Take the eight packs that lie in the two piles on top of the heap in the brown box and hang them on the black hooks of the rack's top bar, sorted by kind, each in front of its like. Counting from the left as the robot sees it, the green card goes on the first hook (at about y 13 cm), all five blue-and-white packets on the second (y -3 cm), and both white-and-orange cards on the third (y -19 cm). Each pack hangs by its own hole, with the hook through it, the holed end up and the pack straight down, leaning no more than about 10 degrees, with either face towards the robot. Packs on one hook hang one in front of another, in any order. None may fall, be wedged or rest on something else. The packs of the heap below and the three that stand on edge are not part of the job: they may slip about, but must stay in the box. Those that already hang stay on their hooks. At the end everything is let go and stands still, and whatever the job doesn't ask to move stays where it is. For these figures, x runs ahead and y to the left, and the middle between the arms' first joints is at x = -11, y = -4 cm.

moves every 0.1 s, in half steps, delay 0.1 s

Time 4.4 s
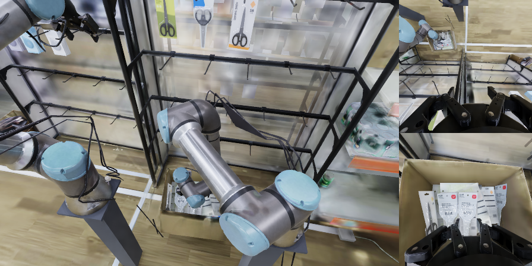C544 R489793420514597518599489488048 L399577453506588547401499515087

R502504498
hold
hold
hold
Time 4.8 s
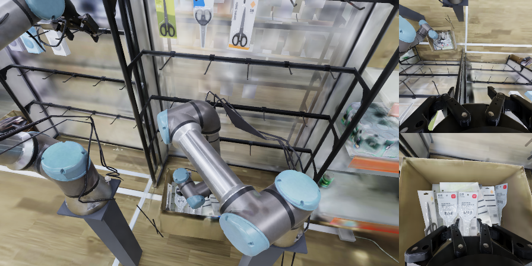C544 R489794419514597518599489488048 L399577453506588547401499515087

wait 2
R501516494
R500532490
R501560480498504500500
R500580474
R501598467500506500500
R502606463500508500500
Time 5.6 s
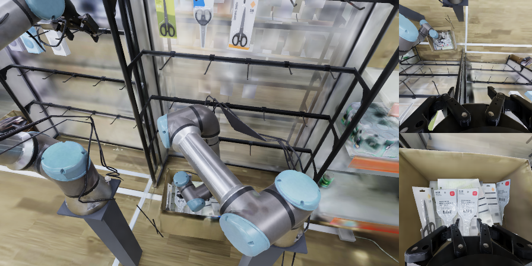C544 R489801417514597517598488486048 L399577453506588547401499515087

R503606465500508500500
R503600469500506500500
R505586479
R506574489
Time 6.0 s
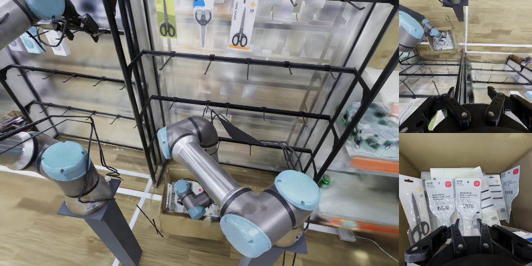C544 R489813413514597517598488484048 L399577453506588547401499515087

R506556497
R504544501
R505528503
R503518504
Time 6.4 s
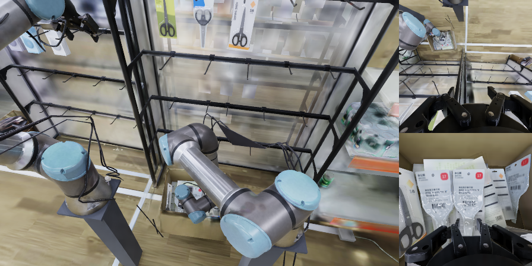C544 R490820412514597517598488483048 L399577453506588547401499515087

R502510502500502500472
R500506502500502500472
R500502502500502500472
hold
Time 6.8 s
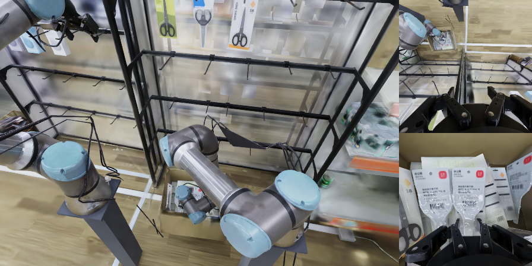C544 R490821412515597517598488483034 L399577453506588547401499515087

R500500502500500500486
R500500500500500500490
R500500500500500500490
R500500500500500500490
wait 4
R501482504
R501464508
R502434514
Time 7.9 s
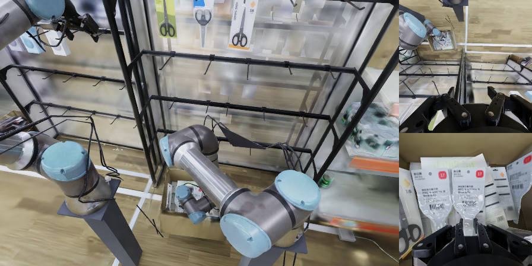C544 R491821412515597517598488482030 L399577453506588547401499515087

R501408520
R500380526506498501490
R501360530510498502490
R502330536515498506490
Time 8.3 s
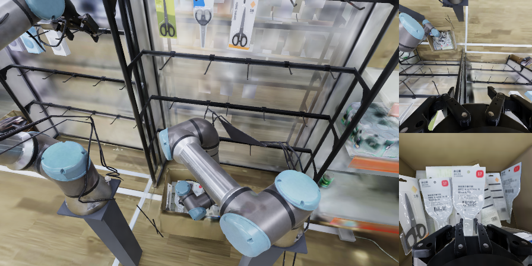C544 R491810415515597518598488483030 L399577453506588547401499515087

R504308542519498507490
R505304544521498507490
R504306542523498507490
R503338534519498505490
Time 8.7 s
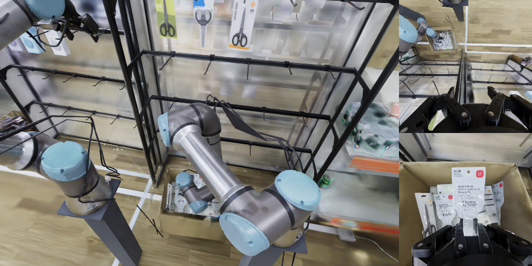C544 R491788419512596525598492483030 L399577453506588547401499515087

R502368528517498504490
R501410520510498502490
R500444512507500503490
R499468508
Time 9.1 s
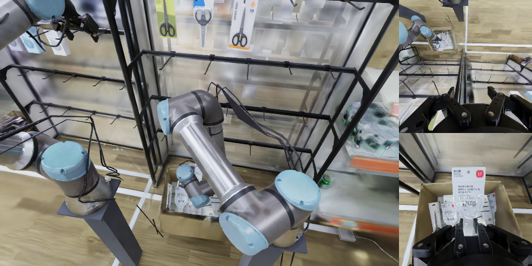C544 R492773422510595531598495483030 L399577453506588547401499515087

R499482504
R499490504
R498494502
R498496502
